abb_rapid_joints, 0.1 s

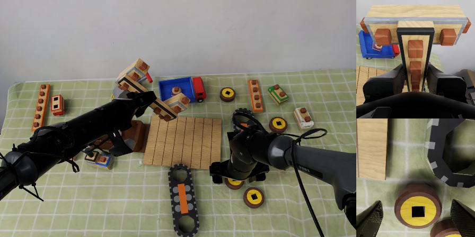R joints 35 105 -56 -3 44 39, 257 -117 21, 2 1 -100, 5 -100 -1, 79. L joints -11 84 -45 66 -31 75, 379 101 224, 69 -63 -35, -21 -65 73, 31. Camera 13 -3 711, 54 5 -84, 1 -100 -5
T_ROB_R: MoveAbsJ [35.1,105.4,-55.8,-3.0,43.8,38.8], vmax, fine, tool0;
T_ROB_R: g_MoveTo 78.8;
T_ROB_L: MoveAbsJ [-11.0,84.4,-44.6,65.7,-31.1,75.3], vmax, fine, tool0;
T_ROB_L: g_MoveTo 31.1;

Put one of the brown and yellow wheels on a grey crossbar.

T_ROB_R: MoveAbsJ [35.1,106.0,-54.8,-3.0,42.7,38.9], vmax, fine, tool0;
T_ROB_R: g_MoveTo 77.4;
T_ROB_L: g_MoveTo 17.7;
